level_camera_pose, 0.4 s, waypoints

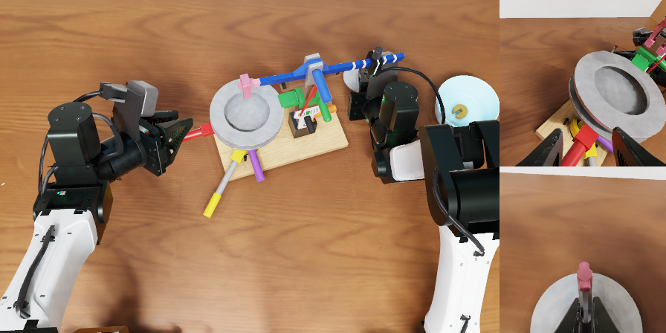R 226 879 501, -14 38 91, 99 0 16, 6. L -111 709 325, 68 37 63, 73 -37 -57, 31. Camera 898, 0 94 33, 100 0 0
R556720375486538591599500516006 L472677331568537563573463443031

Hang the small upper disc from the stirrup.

R565713368485538591599500516000 L472677331568537563573463443030
